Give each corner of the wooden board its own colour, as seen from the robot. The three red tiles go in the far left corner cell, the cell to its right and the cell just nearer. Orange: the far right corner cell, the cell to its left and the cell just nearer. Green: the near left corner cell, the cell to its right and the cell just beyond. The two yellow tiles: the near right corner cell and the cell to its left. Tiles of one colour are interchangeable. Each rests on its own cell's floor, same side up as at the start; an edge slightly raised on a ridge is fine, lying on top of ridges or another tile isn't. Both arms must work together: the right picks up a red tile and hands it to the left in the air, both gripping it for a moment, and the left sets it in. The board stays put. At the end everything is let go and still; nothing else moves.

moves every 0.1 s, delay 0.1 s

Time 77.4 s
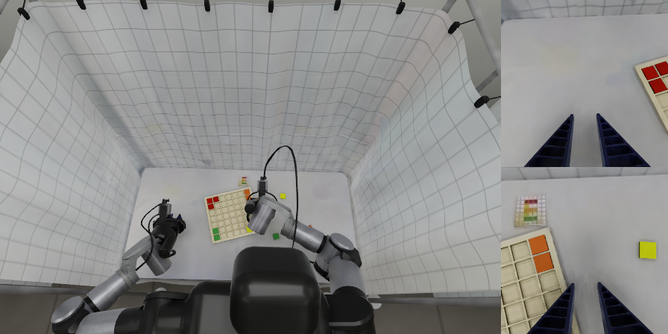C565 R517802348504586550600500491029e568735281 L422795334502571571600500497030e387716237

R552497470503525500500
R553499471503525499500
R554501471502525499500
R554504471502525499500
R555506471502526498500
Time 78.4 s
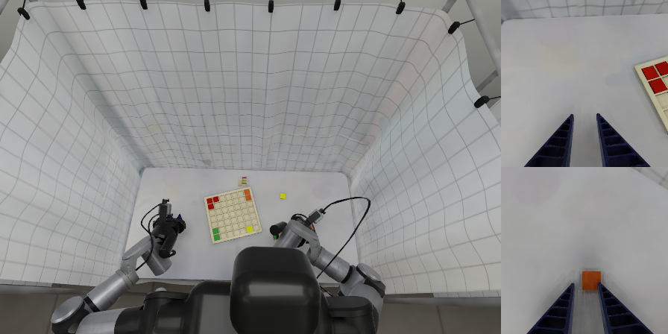C565 R566806321545581537563500422029e587743260 L422795334502571571600500497030e387716237

R504503498
hold
hold
R499505500
R498510500500501500500
R498510498
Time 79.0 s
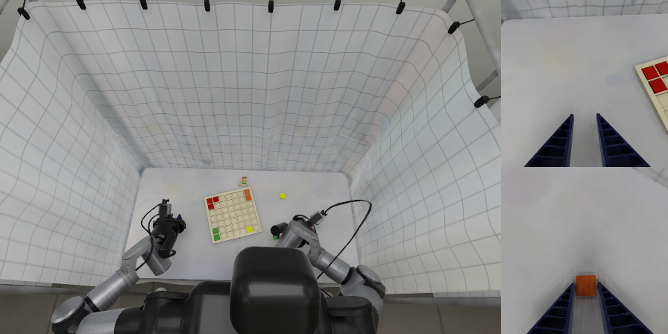C565 R567809321547581536561500421029e587744259 L422795334502571571600500497030e387716237

R499508498
R500503499500500500484
R500500499500500500484
R500500499500500500490
R500500499500500500491
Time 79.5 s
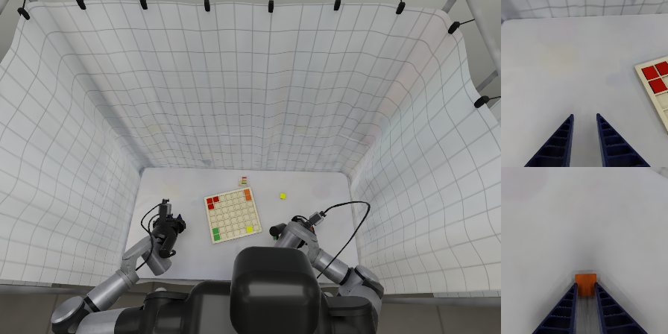C565 R567811321547581536560500420022e586744259 L422795334502571571600500497030e387716237

R501501499500500500492
R501501499500500500492
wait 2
R501494499
R501487499
R486483508500495500490
R472482516500489500490
R455485524500481501490
R446488529500477500490
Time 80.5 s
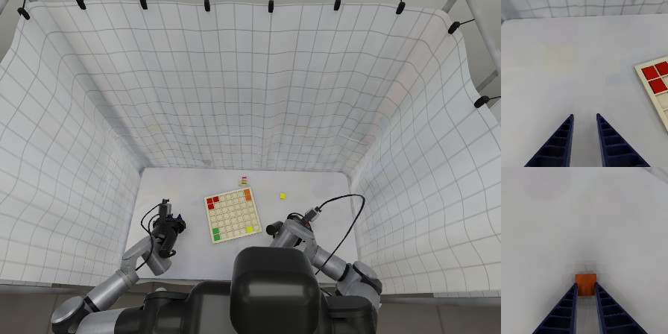C565 R559805325542581540569500428022e584743263 L422795334502571571600500497030e387716237

R442492531500476500490
R442494531500476500490
R443496531501476500490
R443497531501475500490
R444499530500476500490
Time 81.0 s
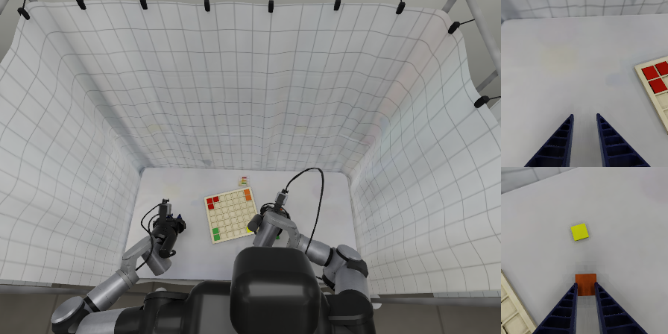C565 R530802341520581555594500465022e573740275 L422795334502571571600500497030e387716237

R444500531500476500490
R443502531501476500490
R445504531501477500490
R451508527500480500490
R459510525500482499490e469480516
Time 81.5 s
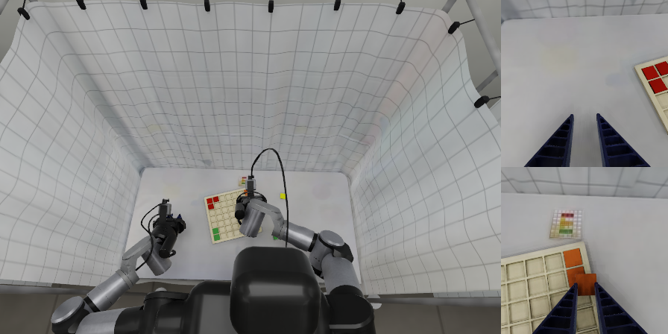C565 R500804356494581558600501509022e559733285 L422795334502571571600500497030e387716237

R475512516500489499490e478484512
R488510511501494499490
R496507503
R498501501
hold
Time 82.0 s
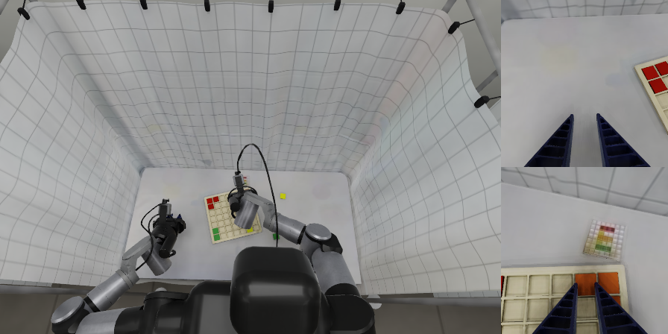C565 R491809362486581557597501524022e551728289 L422795334502571571600500497030e387716237

hold
R498499500
R498499500
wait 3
R500502500
R500504499
R500503499
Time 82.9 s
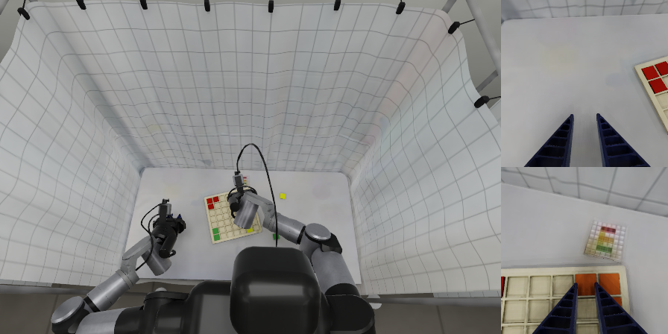C565 R490809362486581557597501524022e550728289 L422795334502571571600500497030e387716237

R501502499
hold
hold
R500500500500500500514
R500500500500500500508
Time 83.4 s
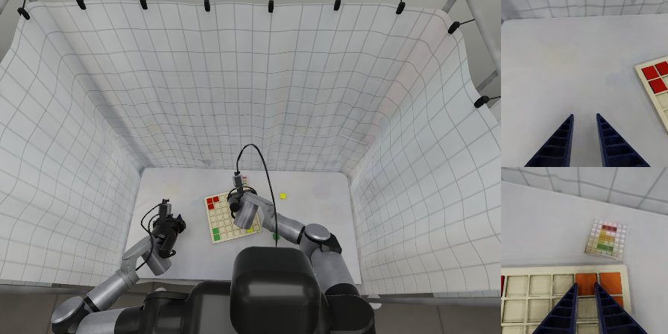C565 R490809362486581557597501524023e550728288 L422795334502571571600500497030e387716237

hold
hold
hold
hold
R506492500500501500500
R511484499500503500500
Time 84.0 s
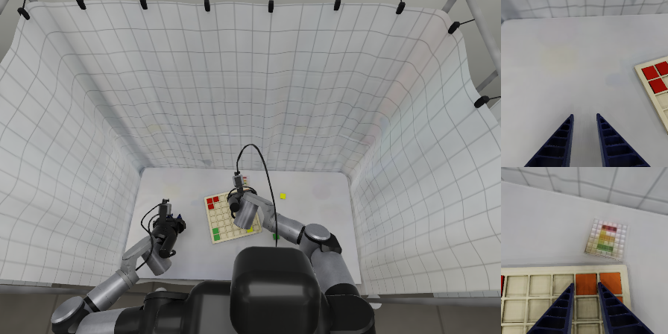C565 R490809362486581557597500524030e551728288 L422795334502571571600500497030e387716237

R529482499500507500500
R541483497500509500500
R554489497500512500500
R555493496500512501500e542499497
R559499496500513500500e540499493
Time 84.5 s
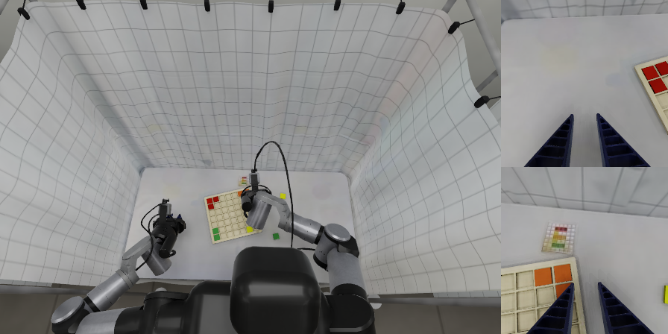C565 R510801361495581558600501508030e566729288 L422795334502571571600500497030e387716237

R558503496500513499500
R552509495500511500500
R547512497500510500500
R531515497500507500500
R517515499500504500500
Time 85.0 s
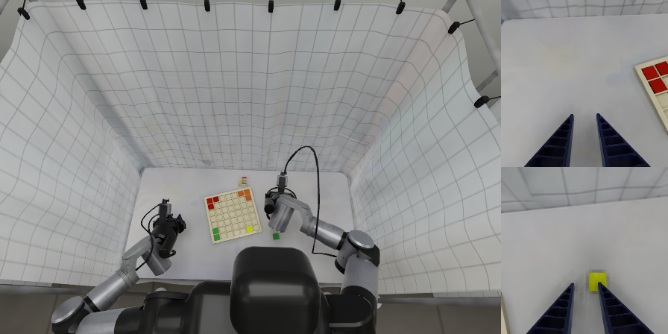C565 R536805359507581558599500488030e582729283 L422795334502571571600500497030e387716237

R508510499
R504504499
hold
hold
R501506500
R500510500
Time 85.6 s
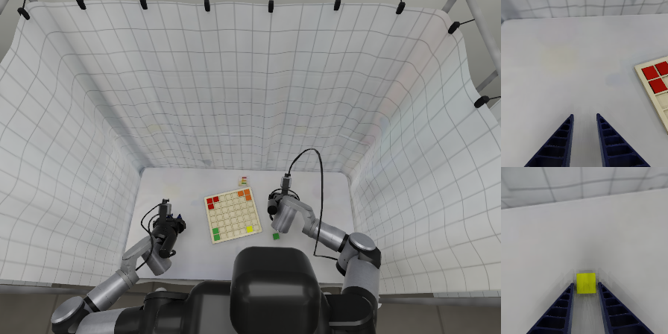C565 R539808359508581558599500486030e583730282 L422795334502571571600500497030e387716237

R500511499
R500508499
R500503499500501500483
R499500499500500500483
R499500499499500500490
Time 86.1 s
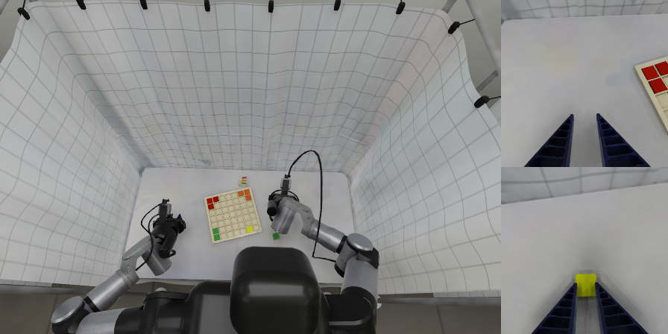C565 R539811359508581558599501485022e582731281 L422795334502571571600500497030e387716237

R500501499499500500491
R501501500500500500492
R500500500500500500492
R501500499
R501494499
R501488499
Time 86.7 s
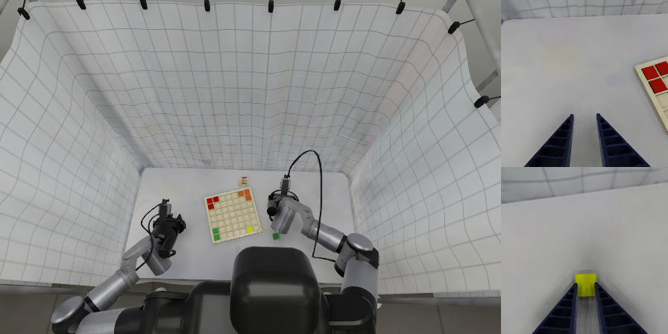C565 R539811358508581558599501486022e582731281 L422795334502571571600500497030e387716237

R490481490500497500490
R480477480500493500490
R467482463500488500490
R461489452500486500490
R455497447499485501490
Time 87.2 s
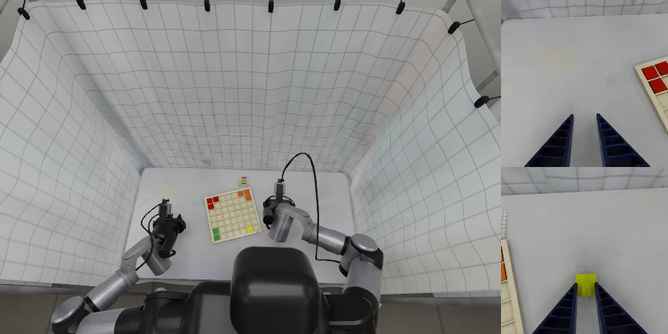C565 R530802348502581559600500497022e584731280 L422795334502571571600500497030e387716237

R455500448499484501490
R460507452500486500490
R465512457500488500490
R477516470499492500490
R487517483499495500490
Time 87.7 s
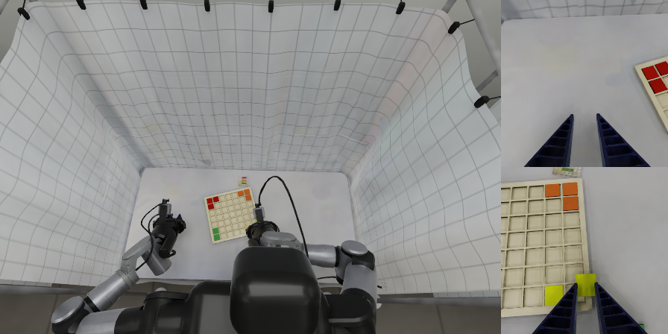C565 R509805325487581557598501521022e581736276 L422795334502571571600500497030e387716237

R496511494
R499504498
hold
hold
R500501501
R500502502
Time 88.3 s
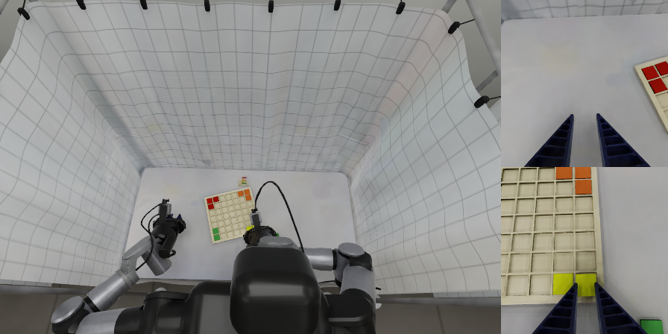C565 R507808322486581556597501524022e580738275 L422795334502571571600500497030e387716237

hold
hold
hold
hold
R500500500500500500514
R500500500500500500508
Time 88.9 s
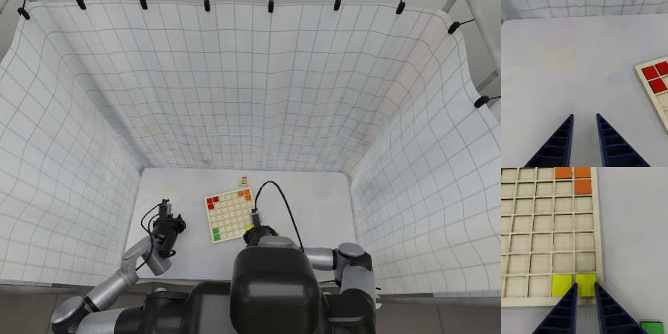C565 R508809322486581556597501524023e580738275 L422795334502571571600500497030e387716237

hold
hold
hold
hold
R504490498
R509480496499501500500
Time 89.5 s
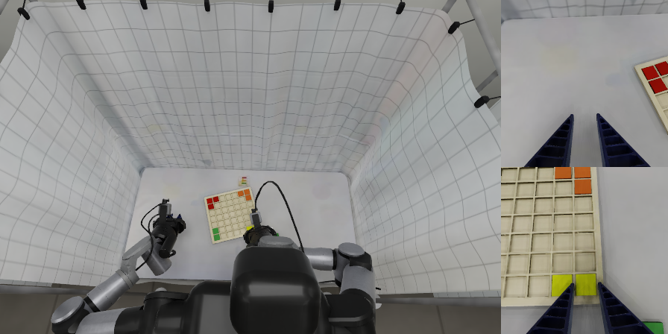C565 R508808322486581556597501524030e581737275 L422795334502571571600500497030e387716237

R526479489495502499500
R539482484493502498500
R544496482493503498500
R541508481493502499500
R528517486495502499500
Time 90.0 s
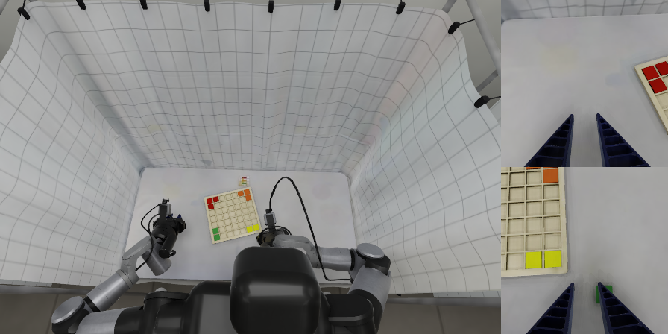C565 R524802315489587549598501520030e592733273 L422795334502571571600500497030e387716237

R514518493
R505512496
R504505497
hold
hold
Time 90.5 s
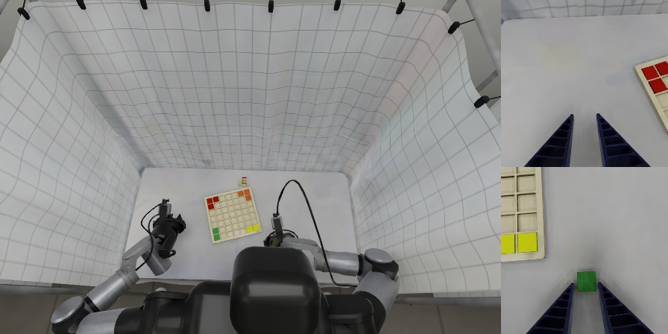C565 R529808313490588546598501519030e597732269 L422795334502571571600500497030e387716237

hold
R501505499
R500510500499499500500
R500511499
R500508499
R500503499500500500483
R500500500500500500483
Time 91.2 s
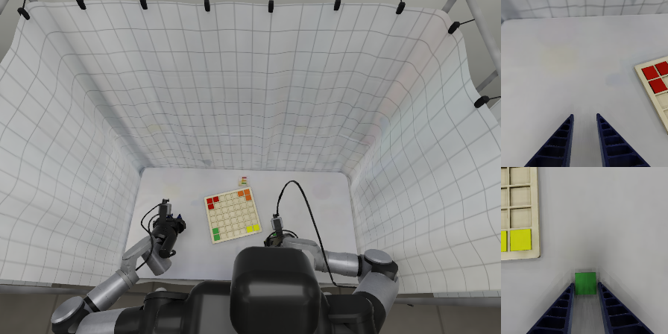C565 R529811313490588546598501520026e597733269 L422795334502571571600500497030e387716237

R500500499500500500490
R500500499500500500491
R500500499500500500492
R500500499500500499492
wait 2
R500494500
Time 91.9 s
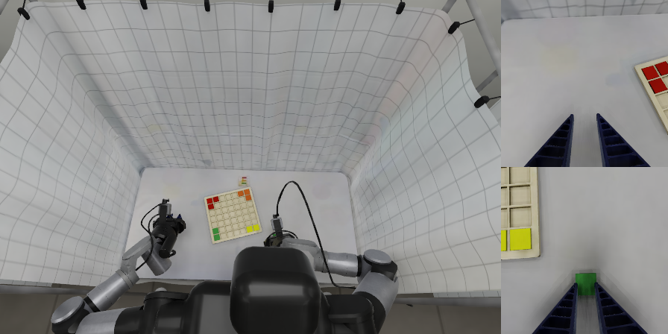C565 R529811312491588546598500520022e596733269 L422795334502571571600500497030e387716237

R500487500
R489482502500492501490
R478481502500484501490
R467485503500475500490
R461489502500470500490
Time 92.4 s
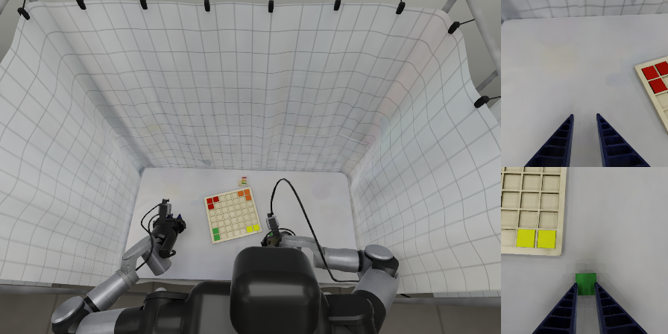C565 R523805312483589543593500536022e596729273 L422795334502571571600500497030e387716237

R459492503501469501490
R460495502501469500490
R460497502501469500490
R459498503501469500490
R461499504500469500490
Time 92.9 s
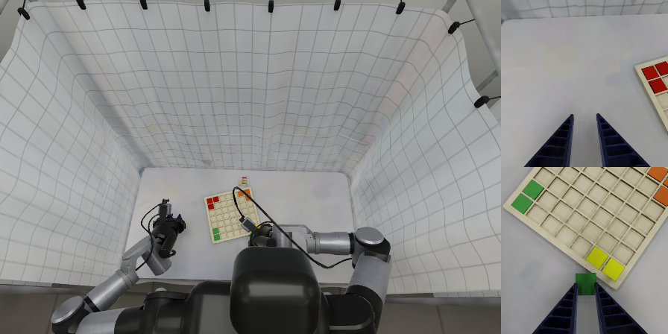C565 R502802312462588527558500582022e588722285 L422795334502571571600500497030e387716237

R461500504500470500490
R464502505501472500490
R466503503501474500490
R470505505501477500490
R471506504501478500490
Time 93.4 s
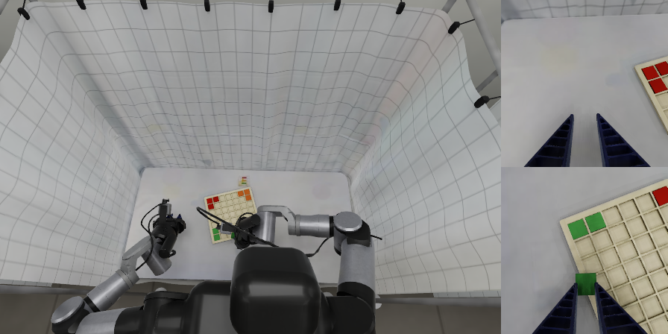C565 R482803312453588503507501600022e573716295 L422795334502571571600500497030e387716237

R477508504500482500490
R480508504500485500490
R487510504500490500490
R491511503500495500490
R497507502
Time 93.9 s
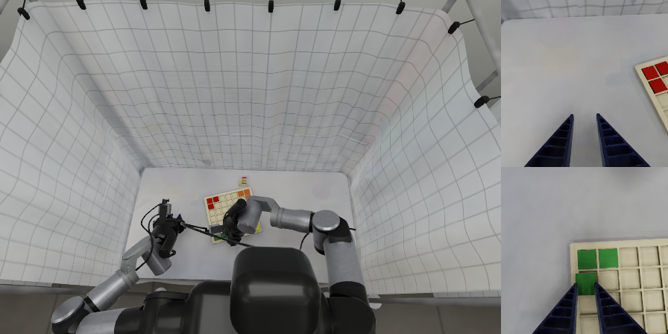C565 R472807313454588490478500598022e559717297 L422795334502571571600500497030e387716237

R498502500
hold
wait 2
R500501499
R501502500
R501502500
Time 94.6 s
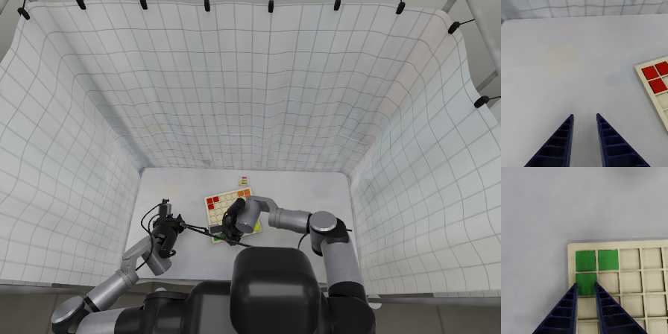C565 R472809313454588489477500597022e557718296 L422795334502571571600500497030e387716237

hold
hold
hold
R500500500500500500514
R500500500500500500508
hold
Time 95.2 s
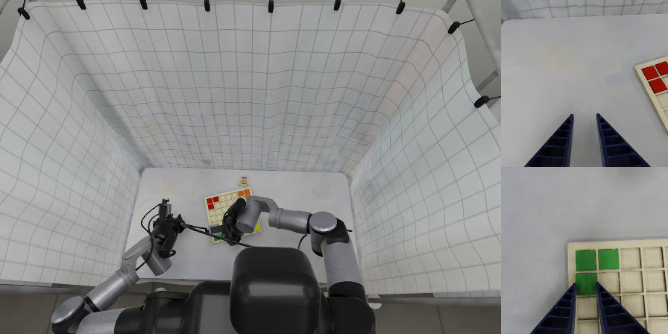C565 R472809313454588489477500597028e557718296 L422795334502571571600500497030e387716237

hold
hold
hold
R503492497500501500500
R505484494500503500500
R512481487500505500500
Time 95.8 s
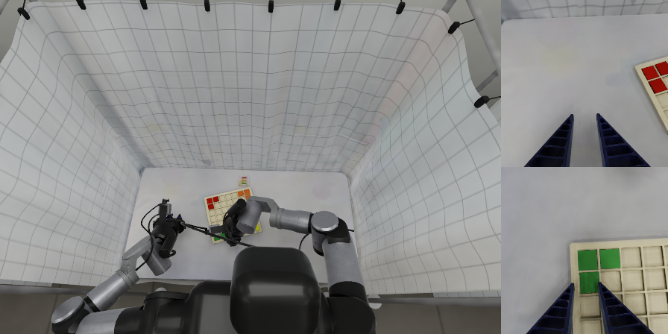C565 R472807312454588490480501598030e559717296 L422795334502571571600500497030e387716237

R516482479500507500500
R521485472500509500500
R523487467500510500500
R528490463500511500500
R529490460500512500500
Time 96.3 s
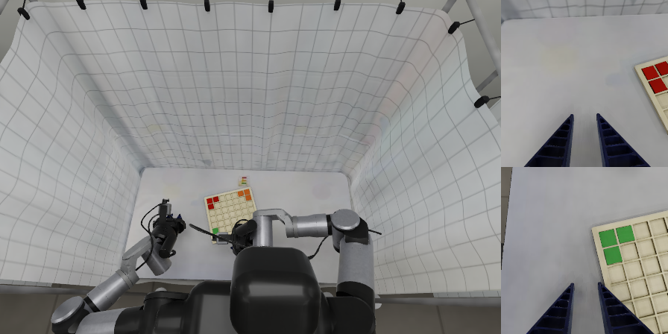C565 R482799301453588499498500600030e574715296 L422795334502571571600500497030e387716237

R530492459499513500500
R528493460499512501500
R522496469499509500500
R516498477499507500500
R508498490500504500500
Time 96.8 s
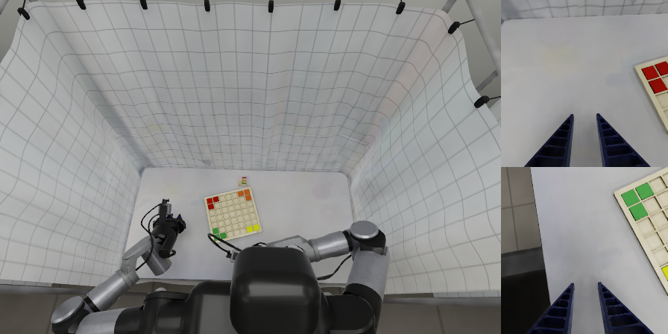C565 R495796284454588509520501598030e588720288 L422795334502571571600500497030e387716237

R503500495
hold
hold
hold
hold
